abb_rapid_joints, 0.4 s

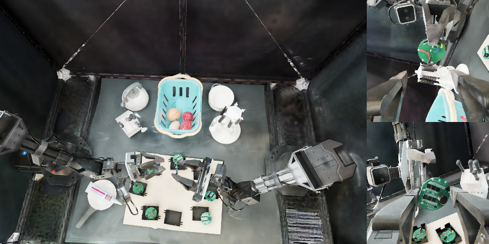R joints 23 15 45 42 -78 -4, -44 -2 211, 31 93 19, 93 -26 -25, 40. L joints -17 -3 60 -27 -59 91, -31 50 214, 10 -99 0, -27 -3 -96, 57. Camera -149 -20 959, 34 1 -94, 4 -100 1
T_ROB_R: MoveAbsJ [23.5,14.9,45.3,41.9,-78.5,-4.3], vmax, fine, tool0;
T_ROB_R: g_MoveTo 39.9;
T_ROB_L: MoveAbsJ [-16.8,-3.3,59.8,-27.4,-58.6,91.2], vmax, fine, tool0;
T_ROB_L: g_MoveTo 57.0;

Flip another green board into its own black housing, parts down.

T_ROB_R: MoveAbsJ [23.5,15.3,45.0,41.6,-78.7,-4.3], vmax, fine, tool0;
T_ROB_R: g_MoveTo 28.8;
T_ROB_L: MoveAbsJ [-16.9,-3.1,59.8,-27.3,-58.7,91.3], vmax, fine, tool0;
T_ROB_L: g_MoveTo 57.1;
